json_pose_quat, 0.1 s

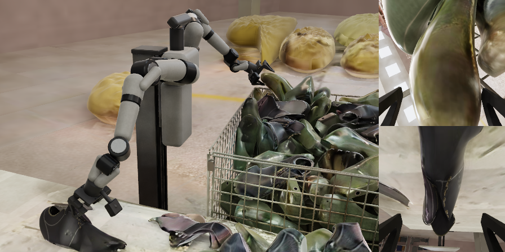R -50 -665 147, -48 13 -87, -16 -99 -6, 88. L 337 566 320, 80 35 -48, -54 8 -84, 89. Base. Camera 662 -1736 881, -30 89 -34, 95 32 0
{"right": {"position": [-0.050, -0.665, 0.147], "rotation": [0.049, -0.964, 0.072, 0.253], "gripper": 0.088}, "left": {"position": [0.337, 0.566, 0.320], "rotation": [0.463, -0.644, 0.570, -0.215], "gripper": 0.089}, "base": [0.000, 0.000, 0.000]}

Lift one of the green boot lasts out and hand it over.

{"right": {"gripper": 0.090}, "left": {"position": [0.338, 0.566, 0.319], "rotation": [0.463, -0.644, 0.569, -0.215], "gripper": 0.090}, "base": [0.000, 0.000, 0.001]}
